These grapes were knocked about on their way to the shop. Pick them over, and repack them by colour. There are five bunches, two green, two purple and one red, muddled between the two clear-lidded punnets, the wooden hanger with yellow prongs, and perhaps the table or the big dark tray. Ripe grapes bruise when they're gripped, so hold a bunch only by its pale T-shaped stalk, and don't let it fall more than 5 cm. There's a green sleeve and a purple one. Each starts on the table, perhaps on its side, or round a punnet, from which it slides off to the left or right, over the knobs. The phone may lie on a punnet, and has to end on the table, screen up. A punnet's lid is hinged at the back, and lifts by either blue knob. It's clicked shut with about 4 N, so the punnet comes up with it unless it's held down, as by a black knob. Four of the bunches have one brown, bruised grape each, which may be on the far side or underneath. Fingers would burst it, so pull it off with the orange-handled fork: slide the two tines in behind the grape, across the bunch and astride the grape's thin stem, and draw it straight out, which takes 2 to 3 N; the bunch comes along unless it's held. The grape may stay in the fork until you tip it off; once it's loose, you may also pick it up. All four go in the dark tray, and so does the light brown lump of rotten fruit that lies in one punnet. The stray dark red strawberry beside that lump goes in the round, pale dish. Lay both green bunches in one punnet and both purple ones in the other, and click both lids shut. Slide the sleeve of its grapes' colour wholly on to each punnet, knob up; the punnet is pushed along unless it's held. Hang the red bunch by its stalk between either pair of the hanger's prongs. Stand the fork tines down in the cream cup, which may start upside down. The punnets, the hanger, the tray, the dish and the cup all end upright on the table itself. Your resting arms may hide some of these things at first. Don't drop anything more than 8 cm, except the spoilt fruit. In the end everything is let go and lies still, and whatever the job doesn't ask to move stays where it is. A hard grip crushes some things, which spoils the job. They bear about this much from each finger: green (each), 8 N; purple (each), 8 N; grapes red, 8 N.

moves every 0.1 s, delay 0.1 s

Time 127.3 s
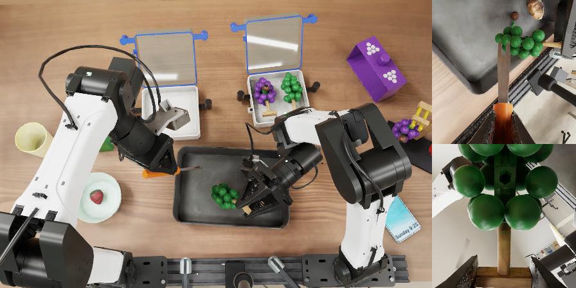C573 R510693274424515437547580463036 L471677293545587482577451458015

R485446529542487508500 L433495518518463520490
R478463542544483505500 L434494518518463519490
R476482547542480501500 L434494518518463519490
R475498550543477498500 L443497513514467516490
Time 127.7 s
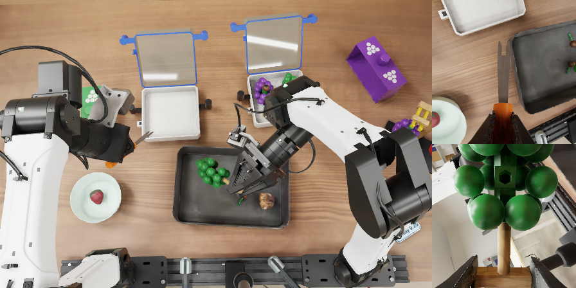C573 R503679285433539437542590512036 L450673302527594523595477482015

R475507554544475496500 L451500510510471513490
R475508555545474495500 L472501504504483507490
R476506557546474495500 L489500501500493503490
R476504558547474496500 L498501499
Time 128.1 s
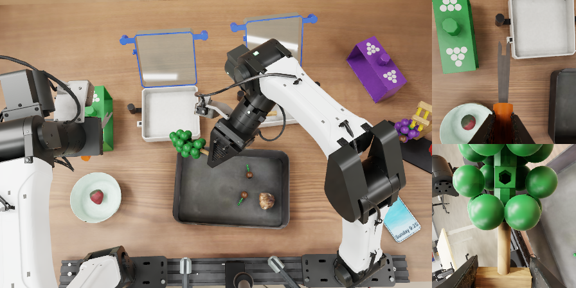C573 R493681302451569447535571561036 L440672306512593536599487500015

R477504558547474495500
R479501559547475495500
R479497560547476495500
R482505558543477495500
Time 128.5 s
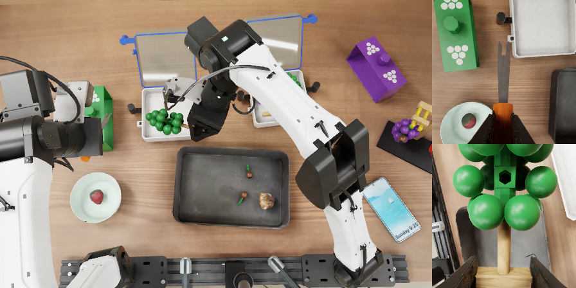C573 R484683318466590474516533593036 L440672306512593535599487500015

R485514554539478494500
R491527540527483492500
R496534528518487491500
R500525515509492493500
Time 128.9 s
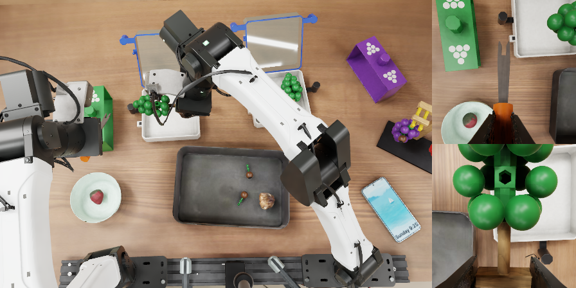C573 R478690331472596500498499600036 L439672306511593535599488501015

R503515507504495495500
R501504504502498498500
R499500504
R499499503
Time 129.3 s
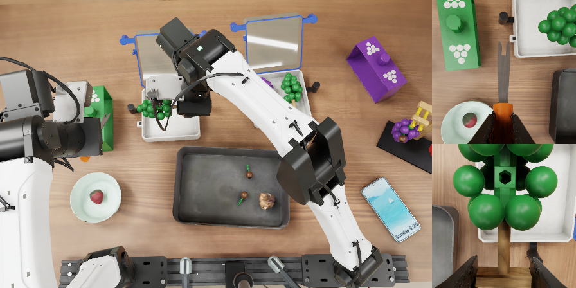C573 R480694332476597501495497600036 L439672306511593535599488501015

R498499503
R498499503
R498499503
R498498503
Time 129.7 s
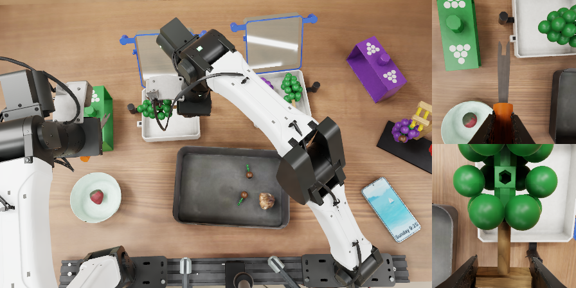C573 R480695332477597501494498600036 L439672306511593535599488501015

R498495503
R498494502
R499496502
R500498501
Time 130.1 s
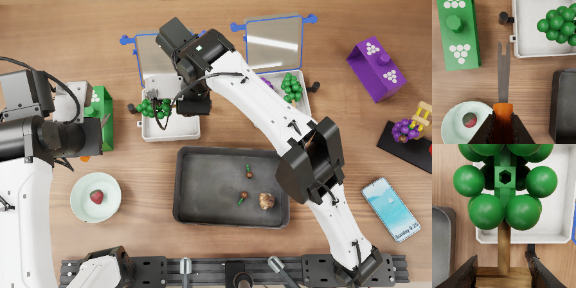C573 R479694332476597502494497600036 L439672306511593535599488501015

hold
hold
hold
R500517499499500498500
R499535498497500495500
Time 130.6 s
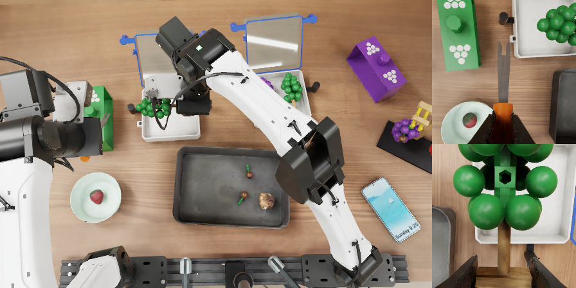C573 R479694333475597503494495600036 L439672306511593535599488501015

R501550496495500493500
R504560491492500491500
R505554490493500493500
R505542491495500495500
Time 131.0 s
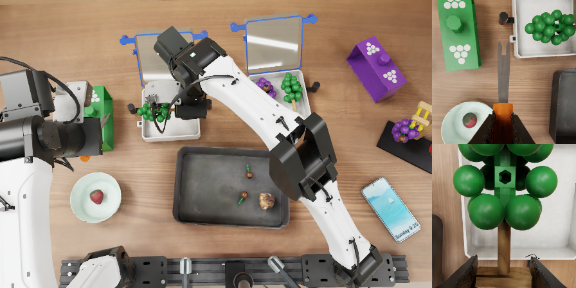C573 R478708334479598500494499600036 L439672306511593535599488501015

R506531492497500497500
R506527493497500497500
R507521492496500497500
R506515493497500497500
